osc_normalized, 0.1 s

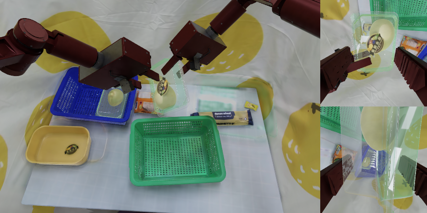R 515 -36 362, -23 60 -76, -38 67 64, 65. L 432 40 417, 28 -60 -75, 1 78 -62, 58. Camera 64 -19 890, 52 3 -86, 6 -100 0

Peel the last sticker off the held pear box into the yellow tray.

[0.000, 0.000, 0.000, 0.000, 0.000, 0.000, 0.46, -0.009, 0.002, -0.038, 0.000, 0.008, 0.000, -0.26]
